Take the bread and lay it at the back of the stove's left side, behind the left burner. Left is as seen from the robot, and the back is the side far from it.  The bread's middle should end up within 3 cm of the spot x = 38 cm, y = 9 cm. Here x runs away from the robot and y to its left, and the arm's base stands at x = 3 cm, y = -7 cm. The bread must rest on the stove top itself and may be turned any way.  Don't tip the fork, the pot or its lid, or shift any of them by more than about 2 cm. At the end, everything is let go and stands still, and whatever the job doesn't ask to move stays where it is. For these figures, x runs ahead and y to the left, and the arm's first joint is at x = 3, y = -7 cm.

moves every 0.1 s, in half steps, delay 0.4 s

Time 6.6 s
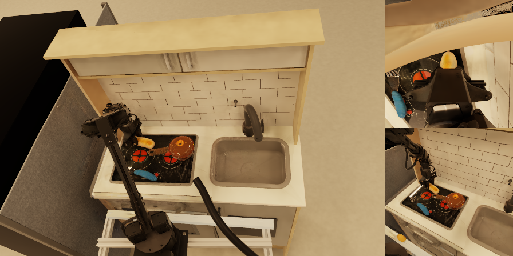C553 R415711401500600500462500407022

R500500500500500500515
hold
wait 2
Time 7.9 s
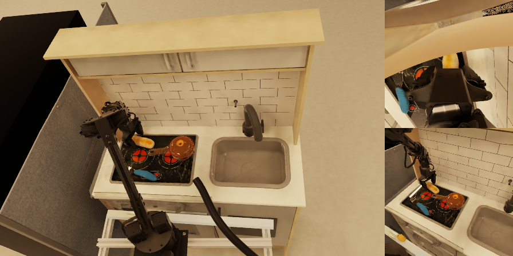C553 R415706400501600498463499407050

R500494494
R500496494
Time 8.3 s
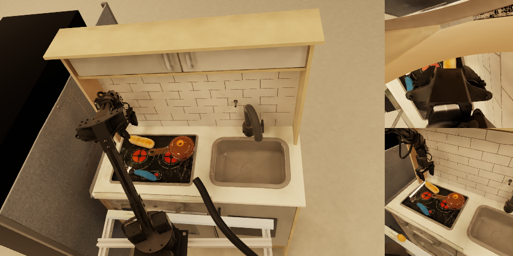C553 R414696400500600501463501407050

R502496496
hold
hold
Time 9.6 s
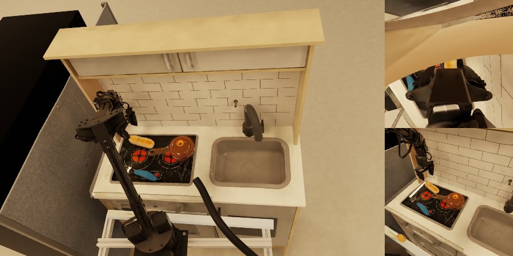C553 R414695400500600501463500407050

hold
hold
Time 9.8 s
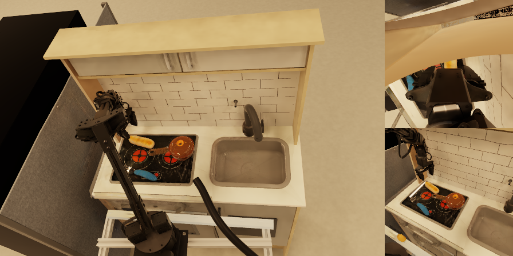C553 R414695400500600501463500407050

done
